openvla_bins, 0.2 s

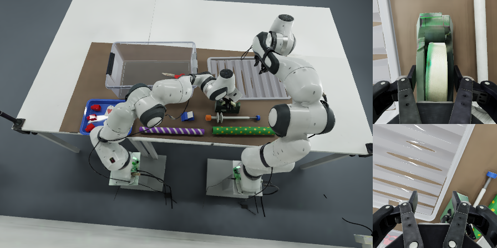R 440 -337 1154, -2 39 92, 34 87 -36, 59. L 283 -123 1274, 22 40 89, -6 91 -40, 56. Camera 1171, 1 -39 -92

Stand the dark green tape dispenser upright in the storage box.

128 128 128 128 128 128 170 111 109 97 128 128 128 48
